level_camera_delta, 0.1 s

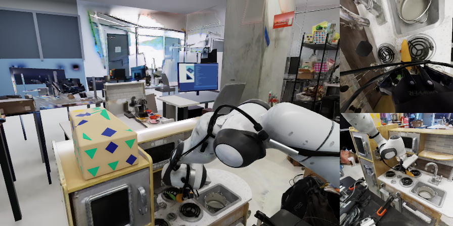R 68 709 894, -12 94 32, 34 34 -88, 29. Camera 864, 0 27 96, 100 0 0

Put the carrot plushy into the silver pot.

R509483482499498501471
